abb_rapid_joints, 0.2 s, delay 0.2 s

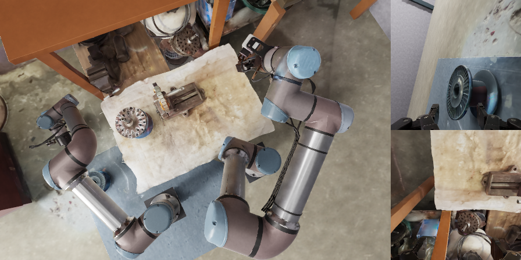R joints 45 -128 110 -95 -70 -40, 375 -317 772, 51 -2 -86, 1 100 -2, 88. L joints 108 -10 43 -57 -72 86, 467 638 175, -92 2 -40, 39 22 -89, 56. Camera 110 35 1559, 15 -7 -99, -45 -90 0
T_ROB_R: MoveAbsJ [45.0,-127.6,109.9,-95.3,-69.8,-40.2], vmax, fine, tool0;
T_ROB_R: g_MoveTo 87.6;
T_ROB_L: MoveAbsJ [107.6,-10.4,43.0,-57.4,-71.8,85.7], vmax, fine, tool0;
T_ROB_L: g_MoveTo 56.1;

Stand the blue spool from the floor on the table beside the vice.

T_ROB_L: MoveAbsJ [108.3,6.1,26.2,-44.8,-71.5,94.8], vmax, fine, tool0;
T_ROB_L: g_MoveTo 50.1;
